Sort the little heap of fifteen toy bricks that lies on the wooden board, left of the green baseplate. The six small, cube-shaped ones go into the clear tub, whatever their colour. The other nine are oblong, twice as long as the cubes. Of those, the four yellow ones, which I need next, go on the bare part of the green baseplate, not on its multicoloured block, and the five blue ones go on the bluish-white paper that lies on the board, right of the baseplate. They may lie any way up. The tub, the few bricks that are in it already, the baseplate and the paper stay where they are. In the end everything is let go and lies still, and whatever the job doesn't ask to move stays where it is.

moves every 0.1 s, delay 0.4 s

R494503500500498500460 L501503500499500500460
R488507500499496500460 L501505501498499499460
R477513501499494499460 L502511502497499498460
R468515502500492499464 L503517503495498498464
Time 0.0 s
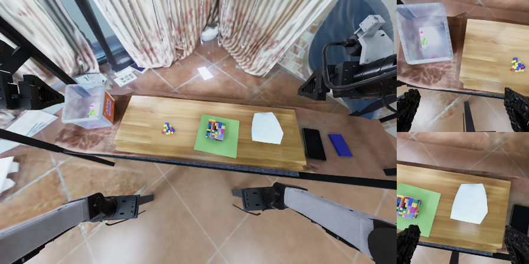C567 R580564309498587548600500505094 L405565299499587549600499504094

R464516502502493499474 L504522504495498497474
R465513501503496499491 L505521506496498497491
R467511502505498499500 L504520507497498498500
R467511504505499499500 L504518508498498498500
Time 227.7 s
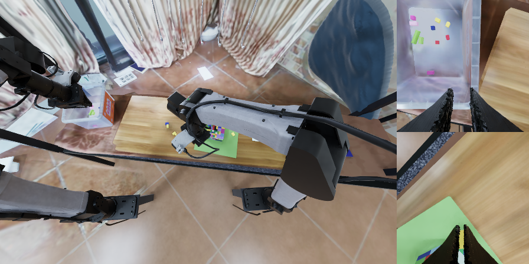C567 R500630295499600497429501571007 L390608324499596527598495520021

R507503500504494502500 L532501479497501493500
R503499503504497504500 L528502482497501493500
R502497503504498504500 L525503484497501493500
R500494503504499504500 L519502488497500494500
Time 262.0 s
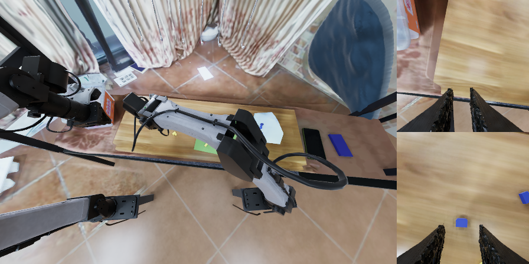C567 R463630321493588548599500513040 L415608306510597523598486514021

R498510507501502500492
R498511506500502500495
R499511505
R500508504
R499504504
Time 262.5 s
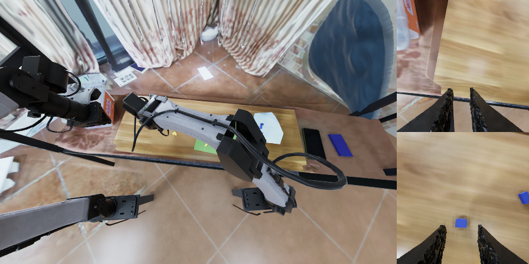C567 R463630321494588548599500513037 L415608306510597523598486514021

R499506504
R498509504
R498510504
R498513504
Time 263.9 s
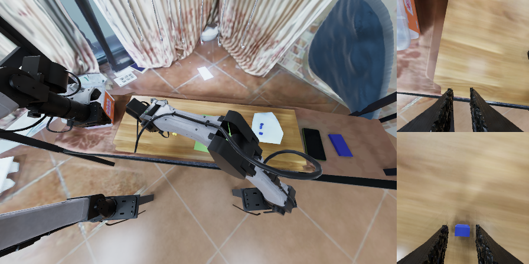C567 R463637322495588547599498513033 L415608306510597523598486514021

R500506503
R500506503
R500506503
R500506503
R500506502
R500504502
R500502501
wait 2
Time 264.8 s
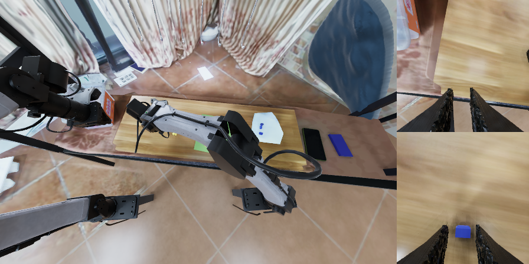C567 R462637322495588547599499513033 L415608306510597523598486514021

hold
hold
R503492498500501500508
R506482496500501500508
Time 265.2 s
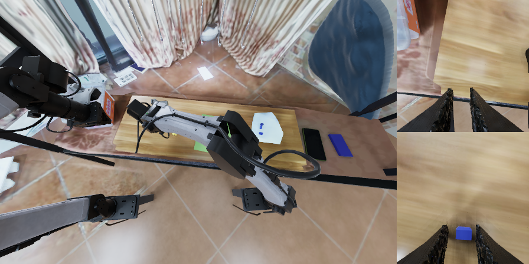C567 R462638322494588548599499513033 L415608306510597523598486514021

R510467492500500500505
R513452489
R510454492
R503458497
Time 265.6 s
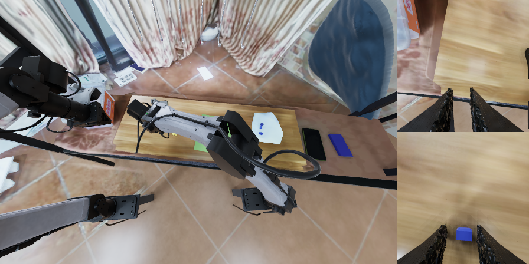C567 R462638322494587548599499513037 L415608306510597523598486514021

R500469500
R497476501
R496479502
R495482503
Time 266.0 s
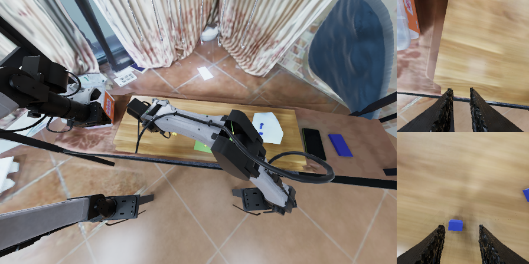C567 R465635321497588547599497513040 L415608306510597523598486514021

R495485503
R497487502
R498488501
R498488500
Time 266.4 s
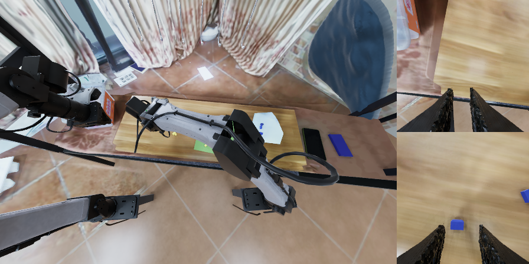C567 R464634321496588548599498513040 L415608306510597523598486514021

R498488500
R498488500
R499489500
R499489500
R499491500
R500492499
R500493499
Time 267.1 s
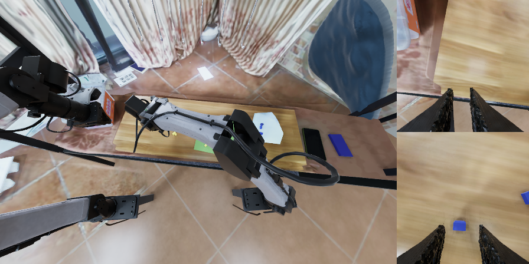C567 R464632322495587548599499513040 L415608306510597523598486514021

R500493499
R500493500
R500493500
R500493500
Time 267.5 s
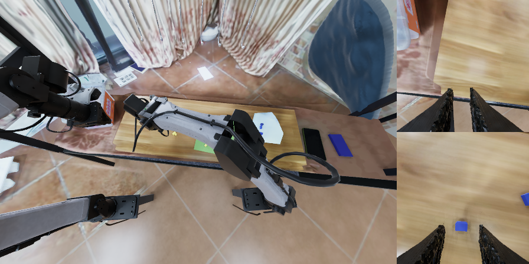C567 R463631322494587549599500513040 L415608306510597523598486514021

R500494499
R500494499
R501495499
R501495500
R500495500
R500495499
R500495499
R500495499
R500495500
R500495500
R500495500
R500501501500501500492
R501507503499502500492
R501508503499502500495
R500511502
R500513502
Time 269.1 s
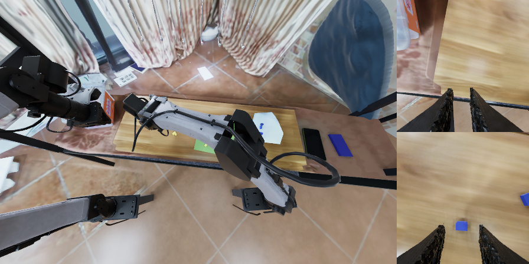C567 R463631322494587549599500513038 L415608306510597523598486514021

R500512502
R499512502
R499511502
R499513503
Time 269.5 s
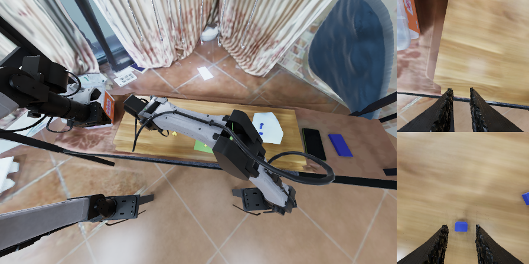C567 R463633322495588548599499512033 L415608306510597523598486514021

R499516503
R499517502
R500516502
R500513502
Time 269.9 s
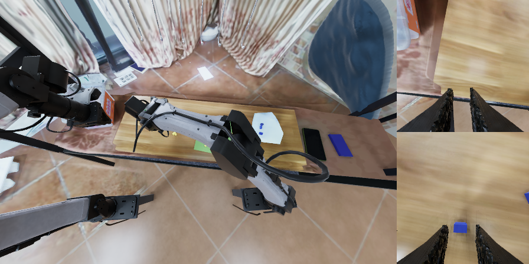C567 R463634322496588548599498512033 L415608306510597523598486514021

R500510502
R500509502
R501509501
R501508501
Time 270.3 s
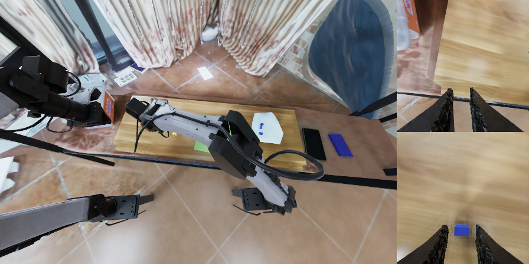C567 R463636322496588548599498512033 L415608306510597523598486514021

R501507501
R500506502
R501506501
R501505501
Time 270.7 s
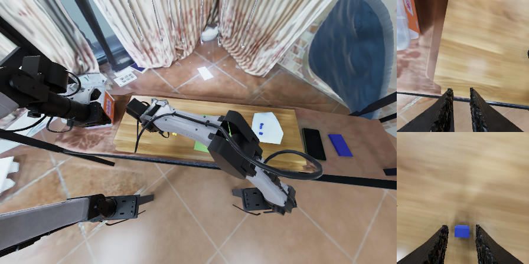C567 R463637322495588548599498512033 L415608306510597523598486514021

R501506501
R501505501
R500505501
R501505501
R501505501
R501505501
R500505501
R501505501
R501505501
R501505501
R500504501
R500503502
R500503501
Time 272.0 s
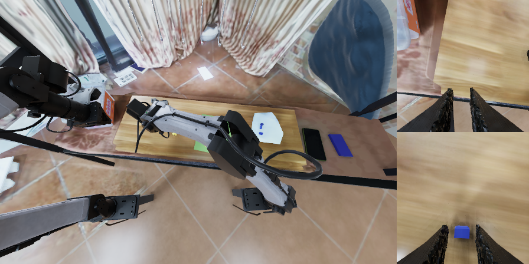C567 R463637322495588548599499512033 L415608306510597523598486514021

R500503501
R500503501
R502494499500500500508
R504485497500500500508
R508469494500500500505
R511454491
R507456493
R502459496
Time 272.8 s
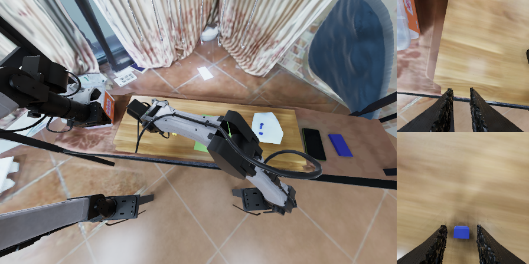C567 R463638322495588548599499512037 L415608306510597523598486514021

R497467500502500504500
R496474501502500503500
R496479501502500503500
R494481502502500503500
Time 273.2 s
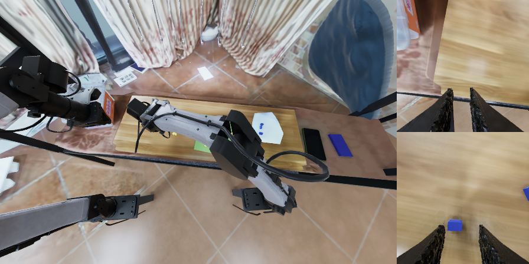C567 R465635321498588547599496512040 L415608306510597523598486514021

R495485501
R496486501
R498488500
R499489500
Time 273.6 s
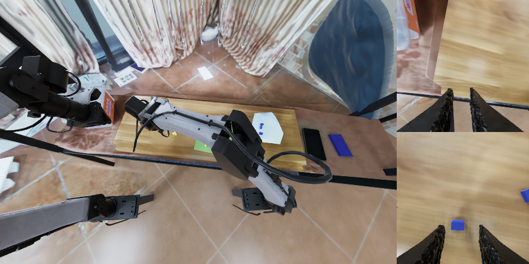C567 R464633321497588547599497512040 L415608306510597523598486514021

R499489499
R499489499
R499489499
R499489499
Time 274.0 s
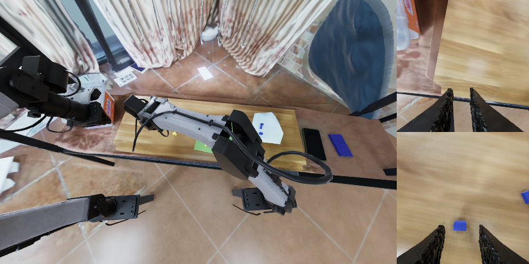C567 R463632322496588548599498512040 L415608306510597523598486514021

R499489499
R499489499
R499489499
R499489499
R499490500
R500492500
R501494500
R501495499
R501495500
R500495500
R500495500
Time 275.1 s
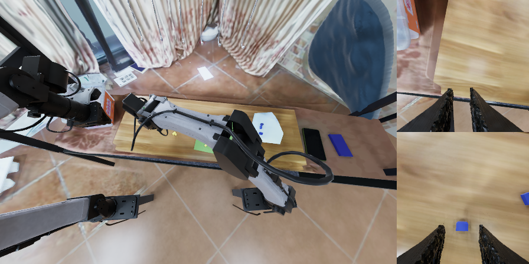C567 R463631322495588548599499512040 L415608306510597523598486514021

R500495500
R500495501
R500495501
R500495500
R500495500
R500495500
R500495500
R500501502501500501492
R500506504501501501492
R501507503500501500495
R500511502
R500514502
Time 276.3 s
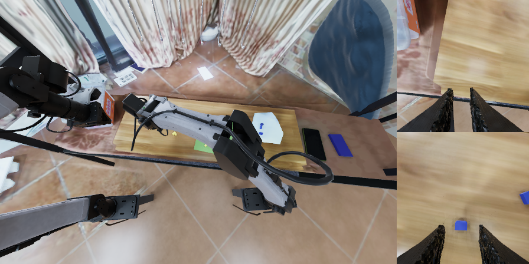C567 R463631322496588548599499511038 L415608306510597523598486514021

R499517502
R499520502
R499521502
R500524502
R500527502
R500527501
R500524502
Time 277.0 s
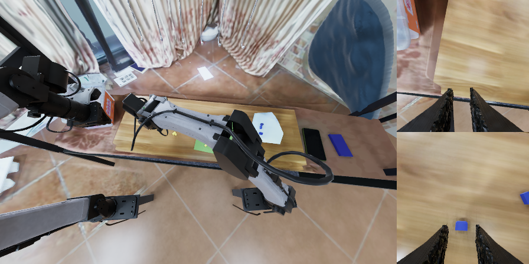C567 R463631322495588548599499511033 L415608306510597523598486514021

R500521501
R500519501
R501519501
R501519501
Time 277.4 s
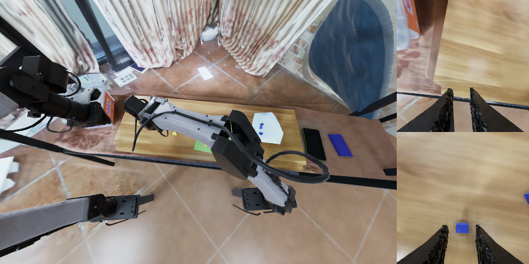C567 R463633322495588548599499511033 L415608306510597523598486514021

R501519501
R501519501
R501518501
R501518501
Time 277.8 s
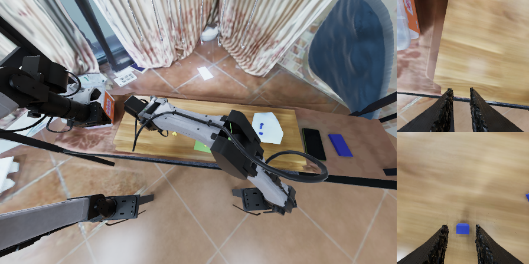C567 R463634322495588548599500511033 L415608306510597523598486514021

R501519501
R501519501
R501519501
R501518501
R501519501
R501517501
R501513501
R501511501
R501510501
R501510501
R501510501
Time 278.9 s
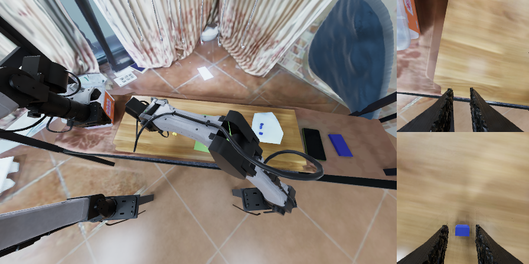C567 R463636322496588548599499511033 L415608306510597523598486514021

R501510501
R501510501
R501510501
R501510501
R501510501
R503501499500500500508
R505492497500500500508
R508476494500500500505
R510458492
R506460494
R502464497
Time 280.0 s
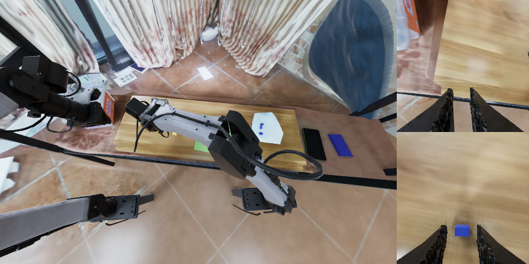C567 R463636322496588548599499511037 L415608306510597523598486514021

R498475501502499502500
R498484501
R497489502
R496492503
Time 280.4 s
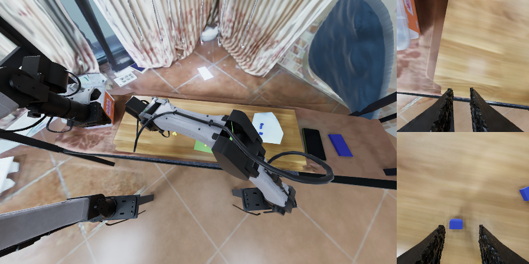C567 R465633321497588547599498511040 L415608306510597523598486514021

R496494503
R498496502
R499498501
R500498500
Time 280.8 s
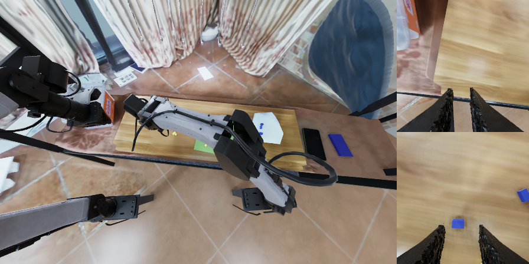C567 R464631321496588547599499511040 L415608306510597523598486514021

R500498500
R500498500
R500498500
R500498500
R500498500
R500498501
R500498501
R500498501
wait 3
R500505501500500499492
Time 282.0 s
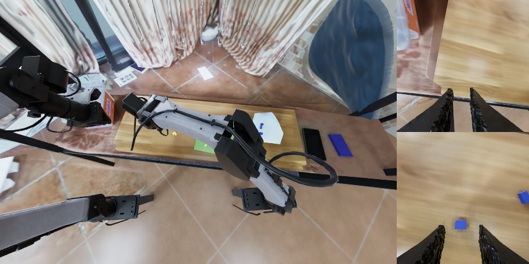C567 R463630322495588548599500511040 L415608306510597523598486514021

R499511502500500499492
R499512502500500499495
R499515501
R499516501
R498513501
R498515502
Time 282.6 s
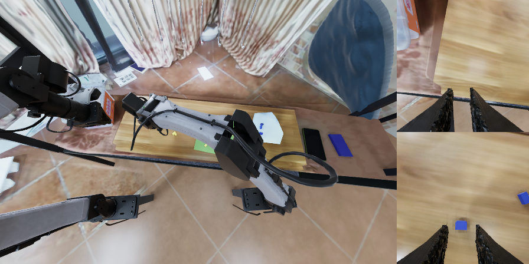C567 R463630322495587548599499511033 L415608306510597523598486514021

R498518501
R499519501
R499521501
R500521501
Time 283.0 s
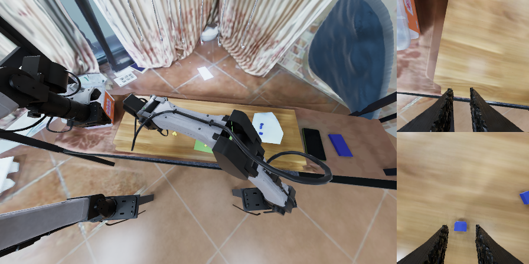C567 R463632322496588548599499511033 L415608306510597523598486514021

R499520501
R500518500
R499515500
R500513500
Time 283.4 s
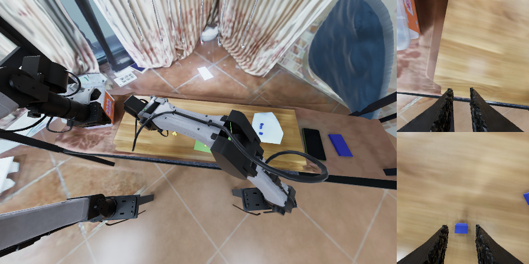C567 R463633322496588548599499511033 L415608306510597523598486514021

R500512501
R500512501
R500512500
R500512500
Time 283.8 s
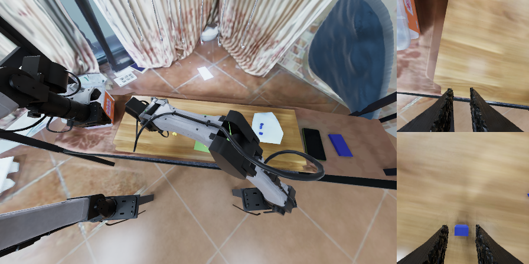C567 R463635322496588548599499511033 L415608306510597523598486514021

R500512500
R500512500
R500512500
R500511500
R500509500
R500509500
R500508500
R500506500
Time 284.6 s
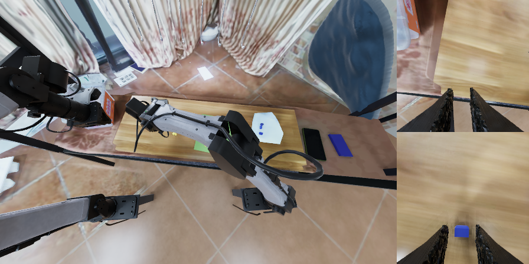C567 R463636322496587548599499511033 L415608306510597523598486514021

R500505500
R500505500
R500505500
R501504500
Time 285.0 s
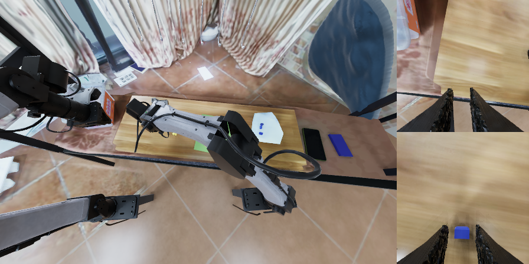C567 R463637322496587548599499511033 L415608306510597523598486514021

R501504500
R501504499
R500503499
R500503499
R500503500
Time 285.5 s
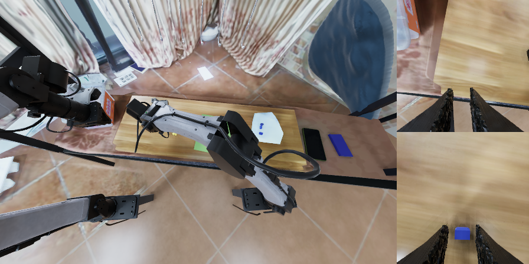C567 R463637322496587548599499511033 L415608306510597523598486514021

R500503500
R503494498500500500508
R505484496500500500508
R508469492500500500505
R511452490
R509454492
R504458496
R500469499
R497477500
